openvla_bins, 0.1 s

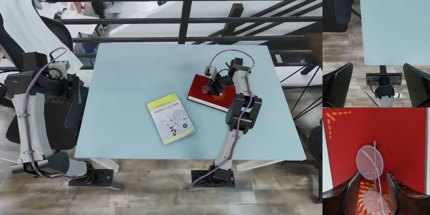R 284 -104 1053, -60 9 79, 42 -81 41, 44. L -380 -32 749, 1 0 100, 100 2 -1, 87. Camera 957, 1 -46 -89

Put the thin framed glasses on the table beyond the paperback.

128 128 128 128 128 128 91 128 128 128 128 128 128 255
